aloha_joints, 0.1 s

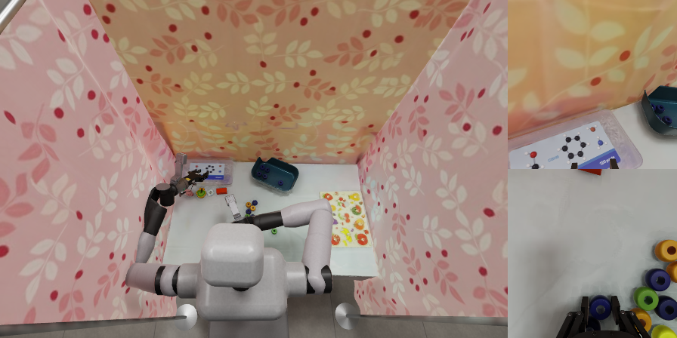R joints 66 19 -106 -108 124 7 -72, 315 45 18, 35 13 -93, 34 -94 -1, 28. L joints -13 48 17 -101 -57 43 -8, 532 217 149, 68 -47 -56, -43 -88 20, 41. Camera -90 -34 1338, 47 0 -88, -1 -100 0
[-0.220, 0.834, 0.297, -1.767, -0.997, 0.743, -0.131, 0.58, 1.145, 0.324, -1.855, -1.884, 2.171, 0.119, -1.257, 0.40]

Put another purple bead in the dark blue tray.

[-0.220, 0.834, 0.297, -1.767, -0.997, 0.743, -0.131, 0.60, 1.188, 0.334, -1.872, -1.902, 2.200, 0.107, -1.248, 0.20]
